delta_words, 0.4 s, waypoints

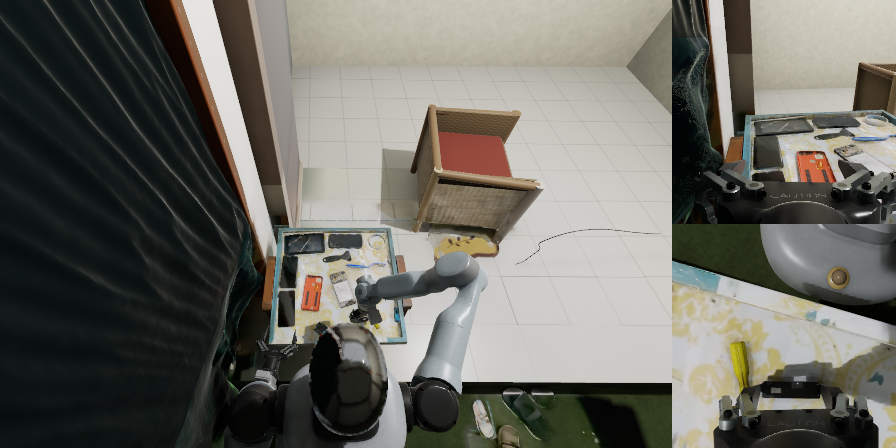R 126 1379 456, -3 100 -1, -96 -3 -29, 67. L -183 1214 372, 12 28 95, 99 -1 -13, 101. Camera 1390, 1 82 57, 100 -1 0

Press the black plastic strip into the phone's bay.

R up 18 tipaway 0 close 41
